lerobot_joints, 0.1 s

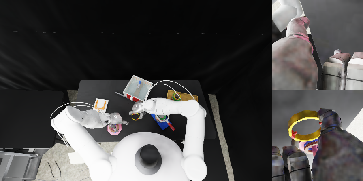R joints 104 -13 -43 84 -96 -7 11, 379 55 86, -10 3 -99, -41 -91 1, 61, tips -48 -66 197, -45 -139 197, -18 -80 94, 2 -80 88, 23 -81 82. L joints 124 -40 -81 109 -96 -34 13, 281 176 96, -21 -16 -97, 60 -80 0, 76, tips -51 59 197, -50 147 197, -17 77 97, 3 78 92, 24 78 85. Camera 8 50 1295, 45 1 -90, 0 -100 -1
{"right_j1.pos": 103.5, "right_j2.pos": -13.4, "right_j3.pos": -43.0, "right_j4.pos": 83.9, "right_j5.pos": -96.0, "right_j6.pos": -7.2, "right_j7.pos": 11.1, "right_grip.pos": 65, "right_thumb_x.pos": -47.6, "right_thumb_y.pos": -66.0, "right_thumb_z.pos": 197.4, "right_index_x.pos": -44.7, "right_index_y.pos": -139.1, "right_index_z.pos": 197.3, "right_middle_x.pos": -18.3, "right_middle_y.pos": -79.7, "right_middle_z.pos": 94.0, "right_ring_x.pos": 1.8, "right_ring_y.pos": -80.4, "right_ring_z.pos": 87.7, "right_little_x.pos": 23.1, "right_little_y.pos": -80.8, "right_little_z.pos": 81.7, "left_j1.pos": 123.8, "left_j2.pos": -39.5, "left_j3.pos": -81.4, "left_j4.pos": 108.8, "left_j5.pos": -96.5, "left_j6.pos": -34.4, "left_j7.pos": 13.0, "left_grip.pos": 80, "left_thumb_x.pos": -50.6, "left_thumb_y.pos": 59.3, "left_thumb_z.pos": 197.3, "left_index_x.pos": -49.8, "left_index_y.pos": 147.4, "left_index_z.pos": 197.4, "left_middle_x.pos": -17.2, "left_middle_y.pos": 77.3, "left_middle_z.pos": 97.4, "left_ring_x.pos": 2.6, "left_ring_y.pos": 77.6, "left_ring_z.pos": 91.5, "left_little_x.pos": 24.0, "left_little_y.pos": 78.4, "left_little_z.pos": 84.9}

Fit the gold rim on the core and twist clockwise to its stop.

{"right_j1.pos": 115.2, "right_j2.pos": -25.6, "right_j3.pos": -54.2, "right_j4.pos": 89.9, "right_j5.pos": -96.4, "right_j6.pos": -14.5, "right_j7.pos": 19.7, "right_grip.pos": 59, "right_thumb_x.pos": -47.7, "right_thumb_y.pos": -65.7, "right_thumb_z.pos": 197.4, "right_index_x.pos": -44.7, "right_index_y.pos": -139.2, "right_index_z.pos": 197.3, "right_middle_x.pos": -18.3, "right_middle_y.pos": -79.7, "right_middle_z.pos": 94.0, "right_ring_x.pos": 1.8, "right_ring_y.pos": -80.4, "right_ring_z.pos": 87.7, "right_little_x.pos": 23.0, "right_little_y.pos": -80.9, "right_little_z.pos": 81.7, "left_j1.pos": 123.8, "left_j2.pos": -39.5, "left_j3.pos": -81.4, "left_j4.pos": 108.8, "left_j5.pos": -96.5, "left_j6.pos": -34.4, "left_j7.pos": 13.0, "left_grip.pos": 82, "left_thumb_x.pos": -50.4, "left_thumb_y.pos": 59.8, "left_thumb_z.pos": 197.4, "left_index_x.pos": -49.8, "left_index_y.pos": 147.2, "left_index_z.pos": 197.4, "left_middle_x.pos": -17.2, "left_middle_y.pos": 77.3, "left_middle_z.pos": 97.4, "left_ring_x.pos": 2.6, "left_ring_y.pos": 77.6, "left_ring_z.pos": 91.4, "left_little_x.pos": 24.0, "left_little_y.pos": 78.4, "left_little_z.pos": 85.0}
